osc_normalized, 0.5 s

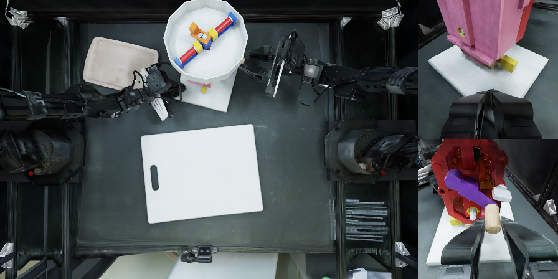R 242 -103 126, 26 95 -19, 96 -27 1, 19. L 197 69 28, 38 -76 -53, -90 -44 0, 0. Camera 15 -8 701, 3 -1 -100, 0 -100 1

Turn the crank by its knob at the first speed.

[-0.169, 0.044, -0.025, 0.000, 0.002, -0.002, 1.00, 0.000, 0.000, 0.000, 0.000, 0.000, 0.000, 1.00]
